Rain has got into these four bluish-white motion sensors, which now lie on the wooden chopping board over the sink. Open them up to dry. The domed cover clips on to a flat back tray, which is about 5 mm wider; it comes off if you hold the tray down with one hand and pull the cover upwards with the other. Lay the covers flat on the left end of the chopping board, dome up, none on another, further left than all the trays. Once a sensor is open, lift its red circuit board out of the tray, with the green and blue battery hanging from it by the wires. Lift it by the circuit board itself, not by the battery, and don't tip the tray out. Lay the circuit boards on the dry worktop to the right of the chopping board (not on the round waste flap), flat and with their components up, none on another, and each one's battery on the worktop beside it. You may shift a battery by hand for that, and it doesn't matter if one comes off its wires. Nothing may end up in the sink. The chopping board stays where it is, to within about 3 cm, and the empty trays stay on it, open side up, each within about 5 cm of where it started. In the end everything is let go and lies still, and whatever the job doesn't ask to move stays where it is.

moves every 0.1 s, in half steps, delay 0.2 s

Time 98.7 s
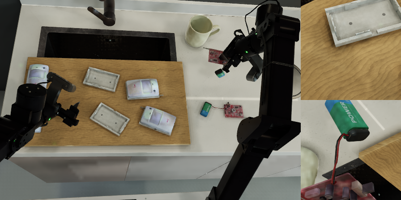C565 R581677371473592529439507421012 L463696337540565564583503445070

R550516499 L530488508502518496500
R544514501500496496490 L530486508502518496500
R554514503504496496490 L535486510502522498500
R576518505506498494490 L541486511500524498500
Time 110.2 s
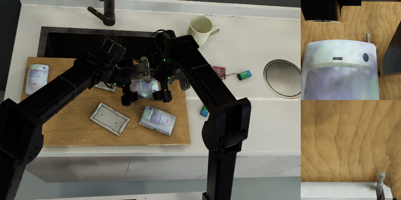C565 R526710354475597496514500401072 L518706353569571509514499401070

R500502502500500500484 L500500500500500498482
R500500500500500500486 L500500500500500500486
R500500500500500500485 L500500500500500500486
R500500500500500500485 L500500500500500500486
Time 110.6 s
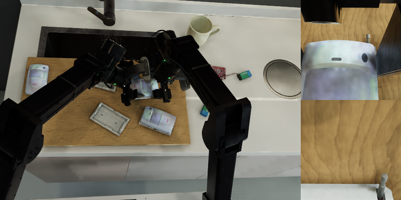C565 R526710354474597496514500401065 L518706353570571509514499401059

L500488500
L500476500
L486454497
R504502500 L476434496
R508502502 L456420493
R516506505502504492490 L440412492504502494490
L443436488
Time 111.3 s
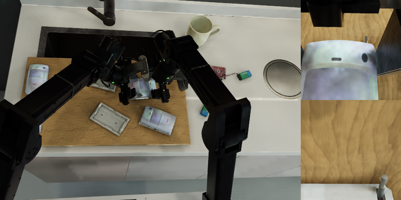C565 R526710354474597496515500401065 L511696353569572511516500401059

L449458481
L473476482
L491484485
L501494488
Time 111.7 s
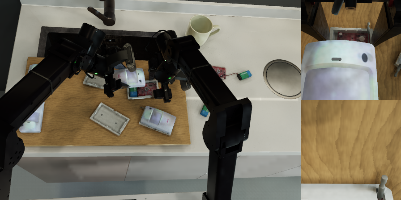C565 R526710354474597497514500401065 L503689352569572511516500401059

L503494488
L503492490
L503492490
L502492494
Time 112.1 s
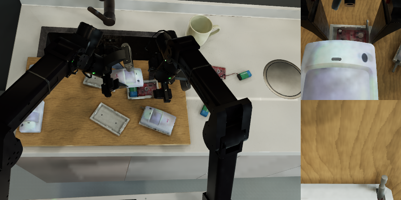C565 R526710354474597497514500401065 L503689352569572510515500401059

L502494496
L500496498
hold
hold
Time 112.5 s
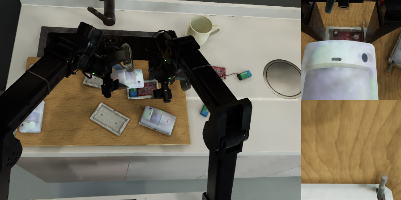C565 R526710354474597497514500401065 L503688351569571509514499401059

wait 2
R498500500500498500514 L484504503500492500490
R498500500500498500510 L466510504500486500490
R500500500498500500506 L457512511502472500490
R506498500 L459512515502464500490
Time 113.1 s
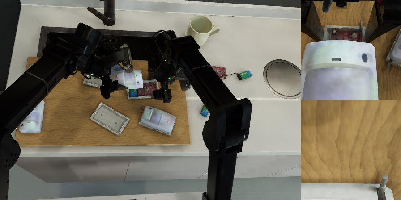C565 R525710354475597497514501401074 L501688350570571511517499401059

R506494500 L465510518502458500490
R502488500 L465510518502458500490
R500482500 L463510520502456500490
R500476498 L461510518502456500490
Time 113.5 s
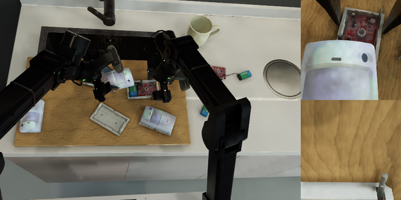C565 R526709354475597496514500401074 L494690350566571526538499408059

R498472496 L461510518502456502490
R496472496 L461510518502456502490
R492472494 L461510518502456500490
R488474493 L461510518502456500490
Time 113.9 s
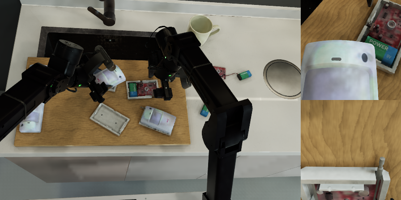C565 R526705355475597497514500401074 L487692352556571542560499420059

R490482493 L475506514502470500490
R490488493 L477506513502472500490
R490490493 L475508510502472500490
R488488495 L473508512502472502490
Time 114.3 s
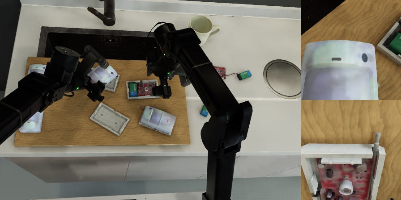C565 R524702354475597496514500401074 L482693353548571551574498433059

R492492498 L481504513502480502490
R494494498 L483504511502482502490
R496496498 L479504509502480502490
R494494496 L477506509504478502490
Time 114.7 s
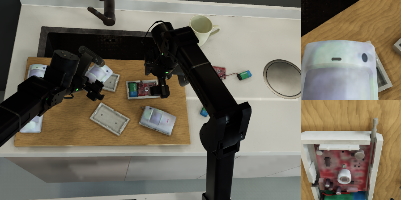C565 R522700353474597497514500401074 L479694353541572556582498442059

R494494496 L477506511504478500490
R494496498 L481504511502480500490
L487502509502486502490
L492500507502492502490
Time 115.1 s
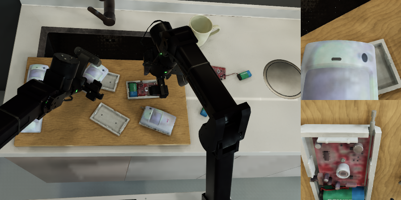C565 R521699353474597496514500401074 L476695354535571560587498451059

L494502506502494502490
L494502506502494502490
L492502507502494502490
L494500506
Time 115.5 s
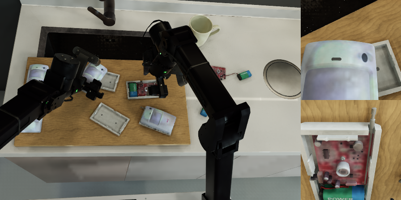C565 R521699353474597496514500401074 L476695354534572561588499452059

L498500504
hold
hold
hold
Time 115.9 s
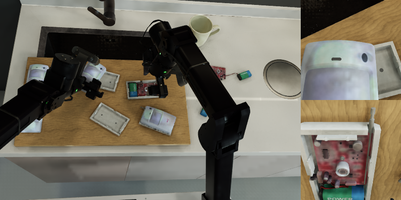C565 R521699353475597496514500401074 L475695354533571562589500454059

hold
R502502500500500502460 L486506501500486500490
R504506500500500502460 L472508504500472500490
R506510502500500502464 L464510504500462500490
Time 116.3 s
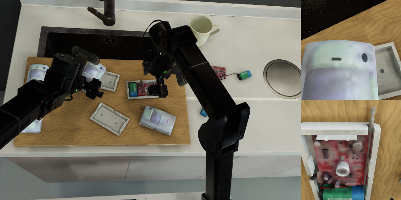C565 R521700353475597496514499401050 L474696355529571564591500459059

R506510502502500502483 L464504504502460498490
R506510502502498502494 L464504504502460498490
R504508504 L462504504500460500490
R502508504 L454508505500460500490
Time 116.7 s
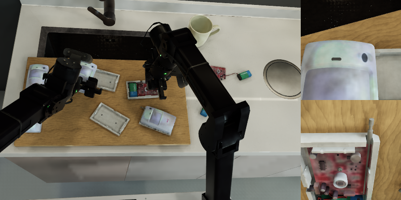C565 R522702353475597495513498401024 L468697355515571569598500479059

R502510502 L448514503498460500490
R500508502 L444524502498472500490
R500504502 L446530501498486502490
R500502502 L456526503
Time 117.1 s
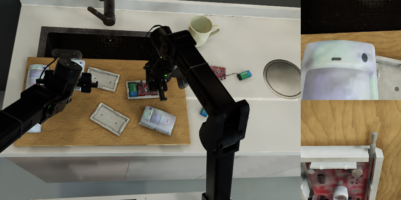C565 R523705353475597495514498401024 L458700356499571570600499503059

L480510503
R500500502 L494512502
R500502502 L498518500
R500502502 L496520500
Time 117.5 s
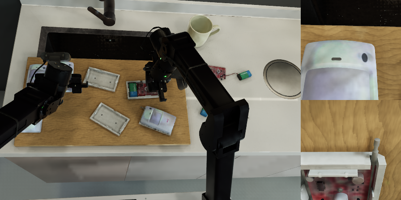C565 R523707353475597495514499401024 L454703357498571571600499504059

L494520500
R500498500 L496516500
R500500500 L498518498
R500500502 L500520498
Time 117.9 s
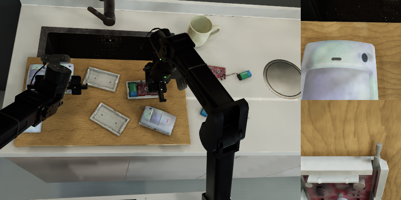C565 R523708353475597495514499401024 L453706357498570571600499504059

R500500502 L500520498
L500514500
L500508500
R500496502 L500504498
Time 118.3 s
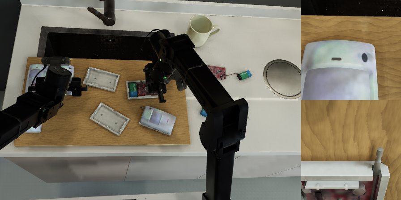C565 R523709353475597495514499401024 L453708357498570571600499504059

R500496500 L498504498
L498504498
hold
hold
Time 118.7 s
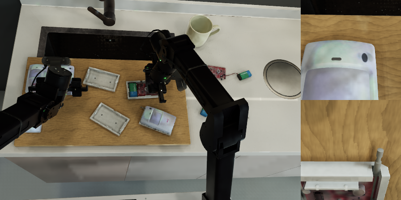C565 R523708353474597496514500401024 L453709357498571571600499504059

hold
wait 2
R500500500500500500475
R500500500500500500475
R500500500500500500488
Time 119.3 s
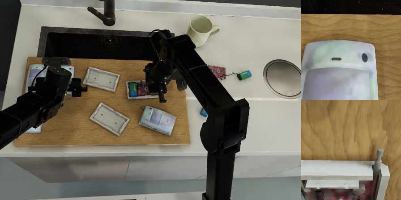C565 R523708353474597496514500401012 L453709357498571571600499504059

R500500500500502500488
R500500500500500500488
R496498502
R492496503
R494486502
R496482498
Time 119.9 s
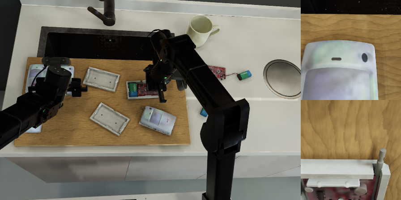C565 R522707354474596497514501401012 L453709357498571571600499504059

R498462498
R498446496
R500436494502502500490
R501434492504502502490
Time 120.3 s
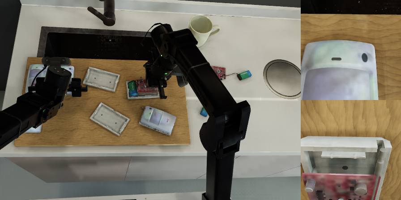C565 R522699354473596498515502401012 L453709357498571571600499504059

R500428494508500502490
R500422494510500505490
R500430494508500504490
R500438494
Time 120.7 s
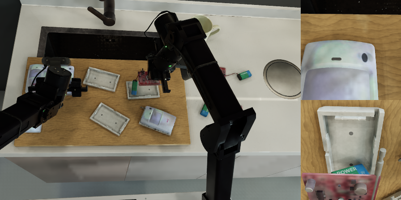C565 R522685354471596503514508401012 L453709357498571571600499504059

R498466496
R498496494
R496510496
R496504500
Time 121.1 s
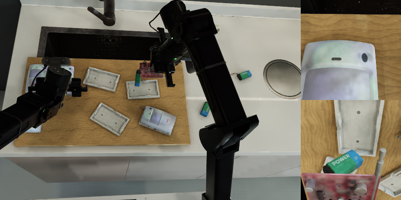C565 R522677354470595505514510401012 L453709357498571571600499504059

R496504500
R496504500
R496504500
hold
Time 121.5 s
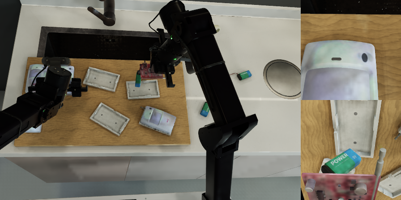C565 R522677354470595505514510401012 L453709357498571571600499504059

hold
hold
hold
hold
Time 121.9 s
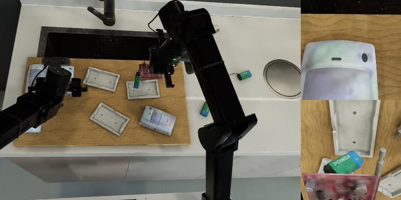C565 R522677353470595505514509401012 L453709357498571571600499504059

hold
hold
R510500501504500502490 L500500500500500500514
R520500503 L500500500500500500511
R532492506506502502490 L500484500500500500507
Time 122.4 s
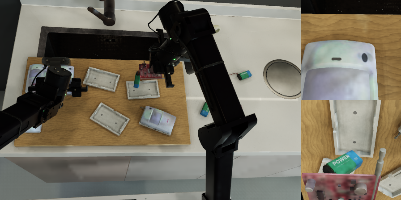C565 R522679353470595504514508401012 L453709357498571570600500504062

R540490507 L502468502
R546492505502502500490 L506440502
R548494505 L510420501
R536494500 L508440499
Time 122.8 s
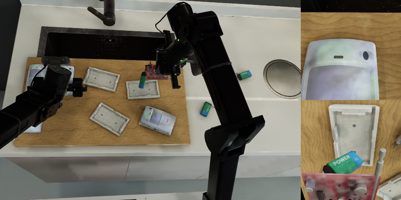C565 R530679355470595506511510401012 L453703357498572570600500503070

R542494499500502498490 L527462488502514500500
R554496501 L547472479500528500500
R568502502500504498490 L557474482502540498500
R568504502500506498490 L553484485504542498500
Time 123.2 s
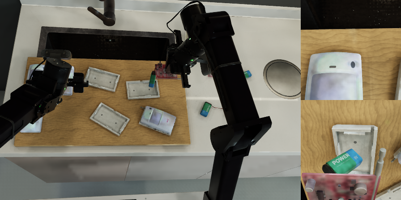C565 R537679355470595506510509401012 L458697354503572569600500495070

R564504504 L547490487504544500500
R564504506500504498490 L549490487504544500500
R564504506 L549486487506544498500
R566506502498504498490 L549488487506544498500
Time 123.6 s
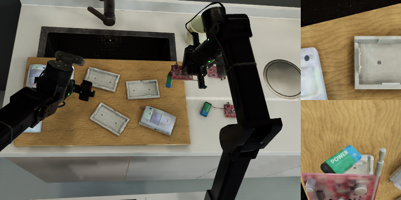C565 R550681357471596506505508400012 L466696351521573565595500469070

R564510502498504498490 L549488487504544498500
R564514502496504498490 L549488487504544496500
R562522502496504498490 L551490485504546498500
R560528500494504498490 L549492485504546498500
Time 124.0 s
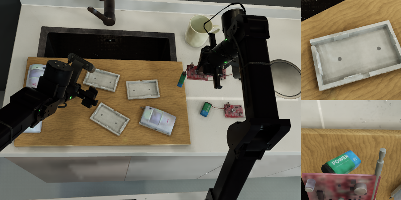C565 R562683358473596507501507400012 L475696348539572558583499445070

R552536499494502498490 L549492485502546498500
R548544499494502498490 L549492483502546498500
R546548501 L547492481502544498500
R546548501498500496490 L547492479502544498500
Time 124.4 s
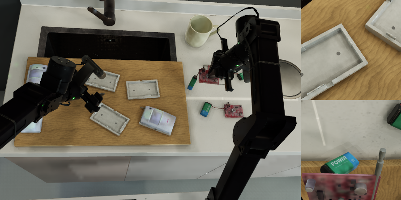C565 R573691358473596503497502400012 L484696345555572543562499422070

R548550499 L549492479502546498500
R548548499 L549494479502546498500
R550544501 L548494477502546496500
R550540501 L546494477502546496500
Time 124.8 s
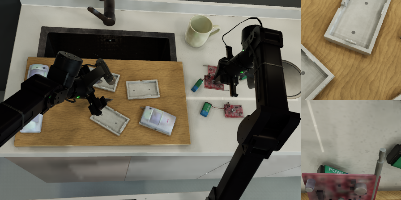C565 R580699358473596502497501400012 L491696342563572529542499409070

R548534499 L546492477500546496500
R546528497 L546492475500546498500
R542524497 L546494473500546498500
R540522497 L546494473500546496500
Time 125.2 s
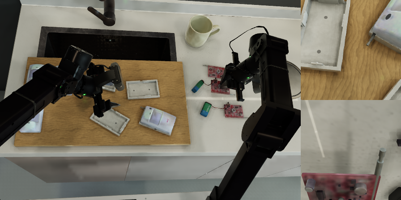C565 R589706358473596503496502400012 L499696339569572510515499401070

R534520496 L544494473500546496500
R532518496 L542492473498546496500
R524516496 L544492473498542496500
R520512495 L540494472498536496500
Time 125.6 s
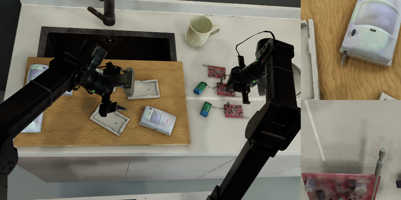C565 R595710358473596503497502400012 L507696336569572491488500401070

R514508497 L534494474498528496500
R512506497 L523492479498518496500
R510504497 L521490483498512496500
R510504497496500498490 L521490487498508496500
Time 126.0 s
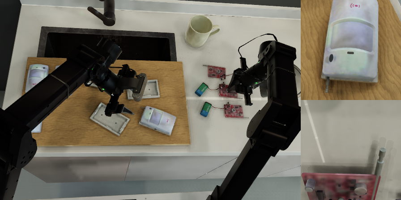C565 R597712358473596503497502400012 L513696333566572479470500405070

R508504497 L521492487496506496500
R508502495 L519492487496504496500
R508500495 L519492487498504496500
R510502495 L521490487498504496500
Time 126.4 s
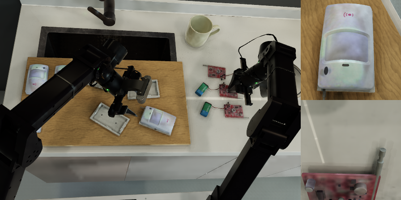C565 R597713358473596503497502400012 L516696331565572477467500406070

R510502495 L519490491
R508500495 L510492495
R508500495 L504494496
R508500495 L504494496
